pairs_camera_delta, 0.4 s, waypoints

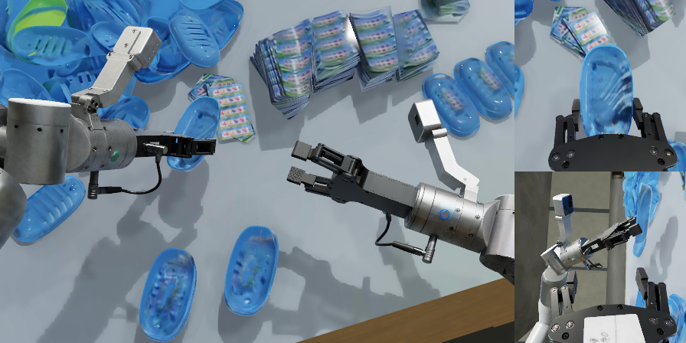R 55 -8 771, -93 -34 12, -2 38 93, 69. L -93 -39 854, 48 -5 88, 87 16 -46, 59. Camera 816, 0 -45 -89

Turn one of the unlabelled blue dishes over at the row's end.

R: position x=+0 y=+0 z=+0 grip=+1 | L: position x=+24 y=+6 z=-37 rotation rx=-3.0 ry=+18.7 rz=-17.0 grip=-41
